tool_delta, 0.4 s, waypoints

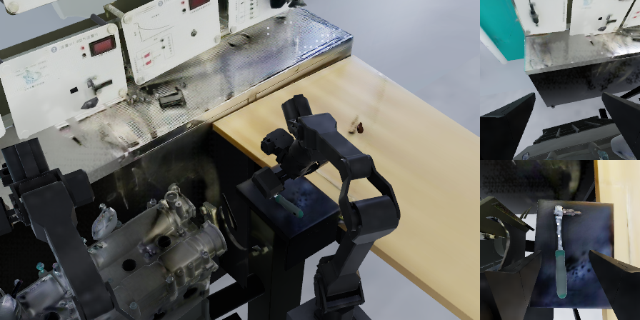R 97 932 991, -25 91 34, 77 -3 63, 60. L -377 780 774, -39 64 66, 86 1 51, 86. Camera 1068, 0 66 75, 100 0 0

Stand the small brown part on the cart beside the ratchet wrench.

R565607521484509528499 L500500500500500500501
